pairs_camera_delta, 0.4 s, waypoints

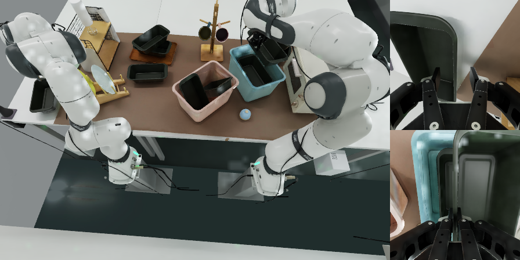R 323 -424 932, 15 37 92, 92 -39 1, 9. L -848 -298 1078, -20 73 65, 93 -6 36, 49. Camera 951, 1 -42 -91

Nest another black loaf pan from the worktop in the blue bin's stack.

R: position x=-8 y=+7 z=-8 rotation rx=-0.9 ry=-2.3 rz=+0.9 grip=-8 | L: position x=+0 y=+0 z=+0 rotation rx=+0.3 ry=+0.1 rz=+0.0
